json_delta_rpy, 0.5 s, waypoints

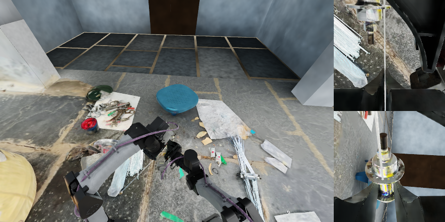R 355 -44 220, 65 75 -11, 9 7 99, 23. L 263 19 237, 24 -20 -95, -64 -77 0, 1. Camera -44 -53 876, 70 2 -71, 3 -100 0

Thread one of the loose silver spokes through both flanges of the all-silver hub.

{"right": {"rotation": {"roll": 0.0, "pitch": 0.0, "yaw": 0.1}, "grip": 0.00}, "left": {"position": {"x": 4.5, "y": -3.0, "z": -0.7}, "rotation": {"roll": 0.1, "pitch": -0.2, "yaw": 0.4}, "grip": 0.00}}
